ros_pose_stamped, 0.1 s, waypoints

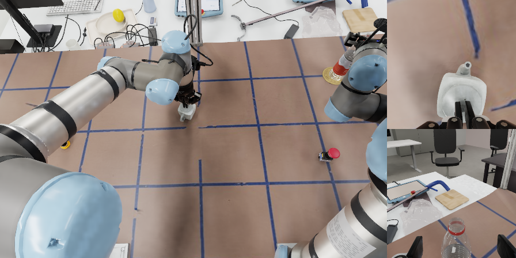R 732 -590 262, 75 -55 -37, -59 -81 -1, 87. L 613 48 92, 0 0 -100, -29 -96 0, 8. Camera 179 -16 810, 41 4 -91, -1 -100 -5
right_pose: {position: {x: 0.7325, y: -0.5899, z: 0.2616}, orientation: {x: 0.786, y: -0.257, z: 0.535, w: 0.172}}
right_gripper: {position: 0.0872}
left_pose: {position: {x: 0.6134, y: 0.0476, z: 0.0916}, orientation: {x: 0.989, y: -0.145, z: -0.002, w: 0.001}}
left_gripper: {position: 0.0083}

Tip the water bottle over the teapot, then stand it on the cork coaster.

right_pose: {position: {x: 0.7322, y: -0.5901, z: 0.2616}, orientation: {x: 0.789, y: -0.255, z: 0.532, w: 0.173}}
right_gripper: {position: 0.0874}
left_pose: {position: {x: 0.6142, y: 0.0476, z: 0.1035}, orientation: {x: 0.989, y: -0.145, z: -0.001, w: 0.002}}
left_gripper: {position: 0.0297}
